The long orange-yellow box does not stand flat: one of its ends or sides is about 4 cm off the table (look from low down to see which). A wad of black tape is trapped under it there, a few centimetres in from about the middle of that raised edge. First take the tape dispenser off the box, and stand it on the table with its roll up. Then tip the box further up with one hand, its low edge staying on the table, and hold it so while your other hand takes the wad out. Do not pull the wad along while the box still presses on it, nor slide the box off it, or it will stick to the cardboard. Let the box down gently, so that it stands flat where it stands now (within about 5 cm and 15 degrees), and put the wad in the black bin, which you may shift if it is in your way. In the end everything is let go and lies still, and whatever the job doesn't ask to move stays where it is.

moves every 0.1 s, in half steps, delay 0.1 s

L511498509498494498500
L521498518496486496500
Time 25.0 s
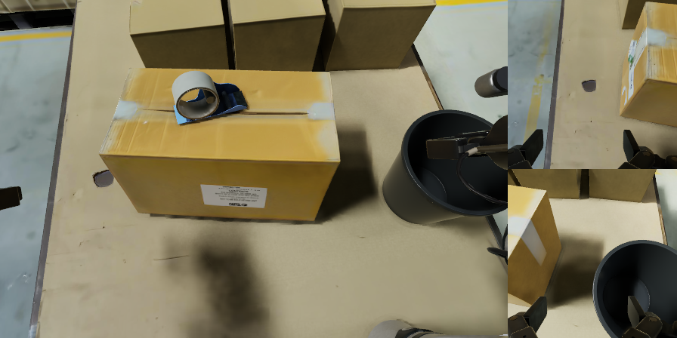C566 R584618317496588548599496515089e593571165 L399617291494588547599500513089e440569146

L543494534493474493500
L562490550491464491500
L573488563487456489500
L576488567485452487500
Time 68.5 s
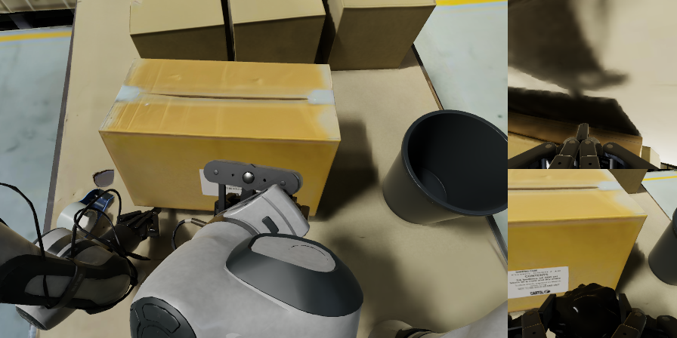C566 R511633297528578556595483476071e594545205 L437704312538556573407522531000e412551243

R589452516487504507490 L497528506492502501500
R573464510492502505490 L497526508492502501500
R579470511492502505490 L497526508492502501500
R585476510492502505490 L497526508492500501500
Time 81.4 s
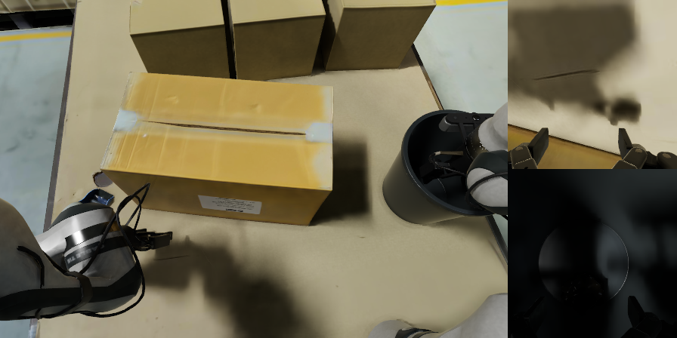C566 R619685324506600501600494494089e618549227 L439708296536587534407532517084e420548237

R489398507505496512500 L495468469498502500500
R491394511505496512500 L496468472
R491388511507496513500 L498474478
R491386509505496512500 L499478484
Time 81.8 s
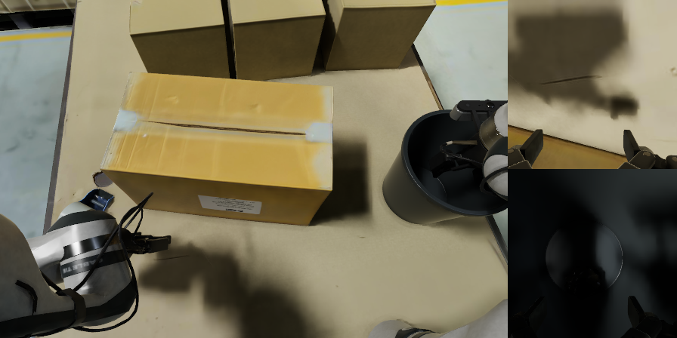C566 R619672324507600500600494494089e620551217 L438705293534588532406531516089e423545231

R489388507505496512500 L501484488
R491396507505496510500 L503488490
R491408507505496510500 L503490490
R492420505503496510500 L505490490
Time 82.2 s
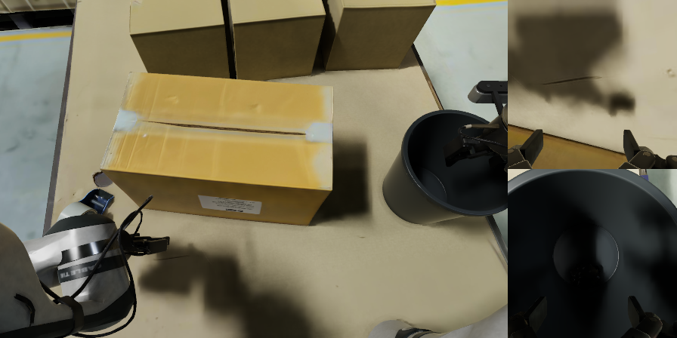C566 R618658324506600501600494493089e622554209 L438704292534588532406530516089e425545229

R493432505503494510500 L501490492
R493442505503494510500 L498492496
R495458506503494508500 L498494498
R496464504503496508500
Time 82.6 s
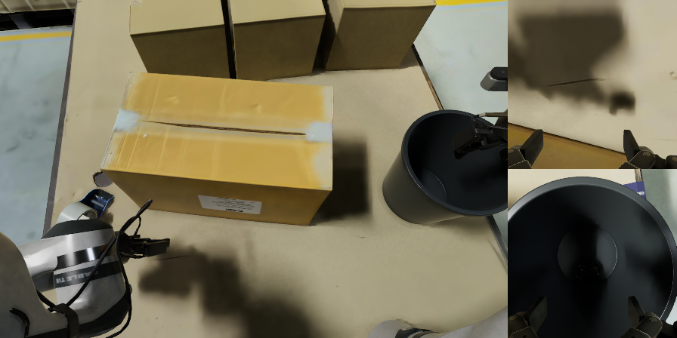C566 R618650325505600502600495494089e623555206 L438703291536588532407532517089e426544227

R494466503501496508500
R494464503501496508500
R495464506501496508500 L500502502
R495464506503494508500 L500504502
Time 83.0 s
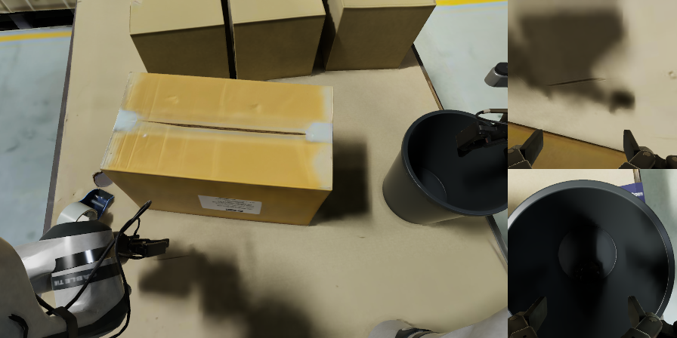C566 R618648325505600501600495493089e623555205 L438702291536588533407532517089e427544225

R495464506503494508500 L500504502
R496470504503494508500 L502504502
R496474504503496510500 L502504502
R496480504501496510500 L502504502
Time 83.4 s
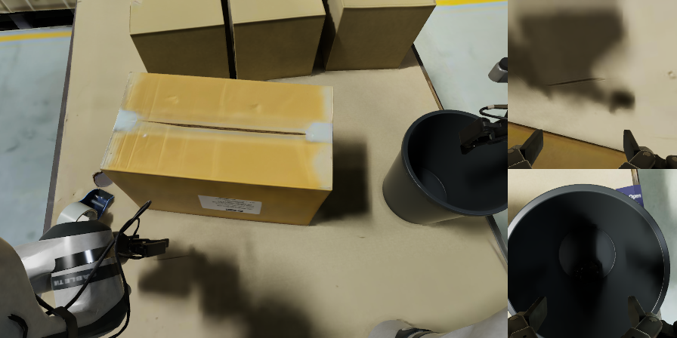C566 R618645325505600502600495494089e624556205 L438702291536588533407532517089e427544225

R496482504501496508500 L502504502
R496484504501494508500 L502504502
R495484506503494508500 L502502502
R496486504503496508500 L500502504
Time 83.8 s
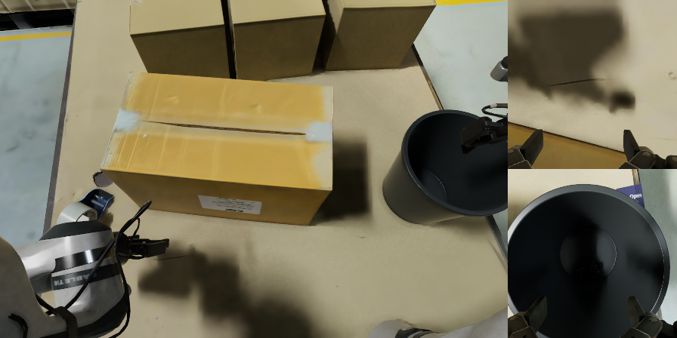C566 R618644325504600502600496494089e624556204 L438703291536588532407532517089e427544226

R496490504501498506500
R498496502
hold
hold
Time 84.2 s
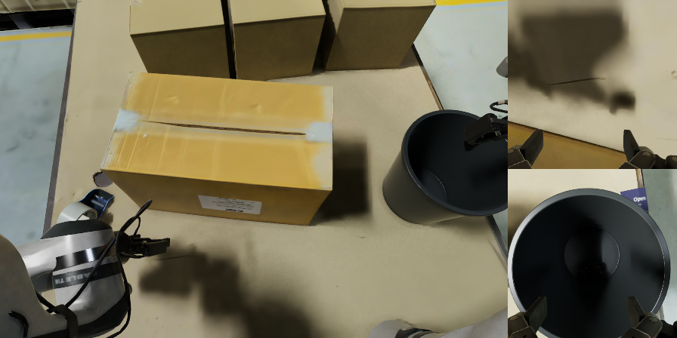C566 R618642325501600503600499495089e625557204 L439703291536587532407532517089e426544226

R500504502
R498504502
R498504502
hold
hold
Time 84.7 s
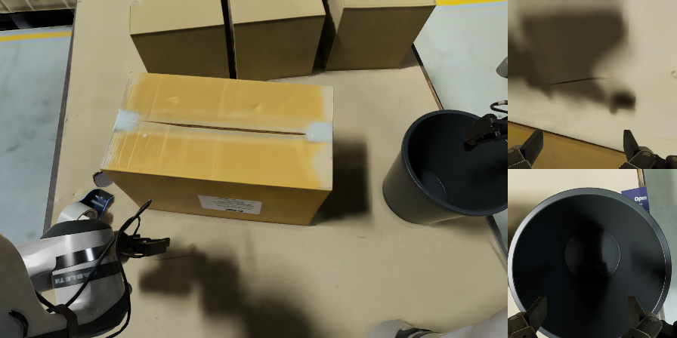C566 R618643325501600503600499495089e625557204 L439703291536587532407532517089e426544226

hold
hold
hold
hold
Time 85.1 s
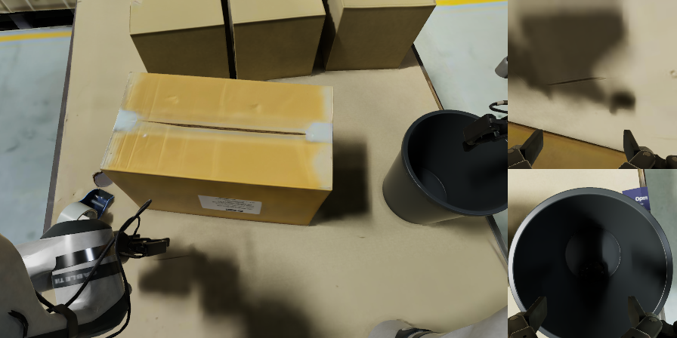C566 R617643325501600502600499496089e625557204 L438703291536587532407532517089e426544226

hold
hold
hold
hold
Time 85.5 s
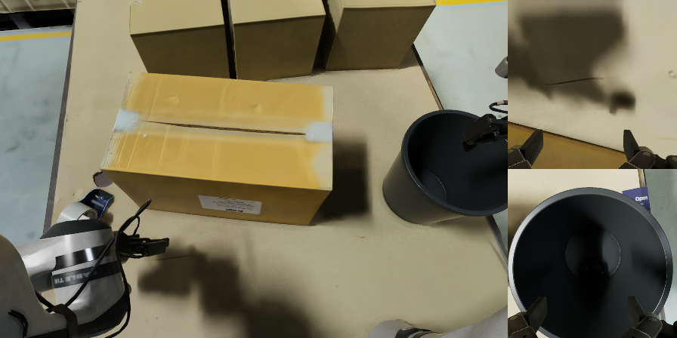C566 R617643325501600502600499496089e625557204 L438703291536588533407532517089e426544226

hold
hold
hold
hold
